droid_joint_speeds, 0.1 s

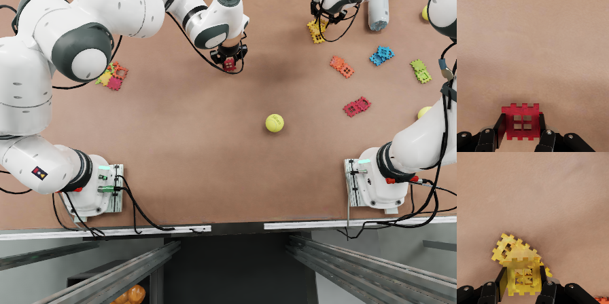R joints 10 28 5 -115 -6 144 49, 584 -375 58, 0 -3 -100, -49 -87 2, 44. L joints -40 41 -13 -98 14 138 -70, 421 6 43, 1 0 -100, 18 -98 0, 44. Camera -168 23 1052, 22 -1 -97, -3 -100 0

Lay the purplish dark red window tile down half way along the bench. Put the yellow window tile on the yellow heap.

[0.03, 0.07, -0.02, 0.00, -0.04, 0.05, 0.05, 0.96, -0.01, 0.08, 0.02, 0.02, 0.02, 0.07, -0.01, 0.96]
